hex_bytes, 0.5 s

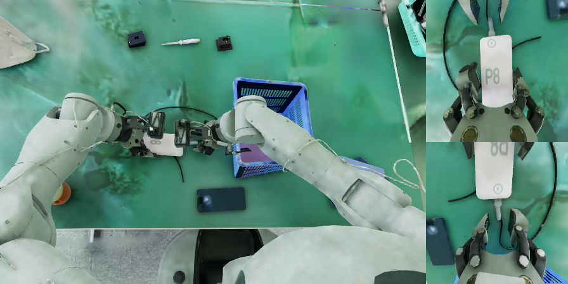R 27 826 223, -51 86 -1, -1 0 100, 40. L -87 827 216, 68 73 -3, -5 1 -100, 71. Camera 853, 9 96 26, 100 -10 0

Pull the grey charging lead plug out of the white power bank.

7E280285C8097FB7FDFFF7FB7FE7FE800800800C0E
